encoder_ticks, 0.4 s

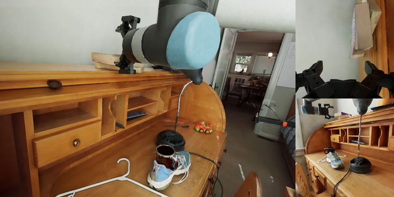R joints -163 -57 54 3 126 -90, 793 225 496, 94 -33 0, 0 0 -100, 85. Camera 446 536 465, 56 -79 -25, -80 -59 11
190,1404,2661,2083,3483,1024,85

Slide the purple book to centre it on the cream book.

198,1569,2366,2211,3556,1024,85
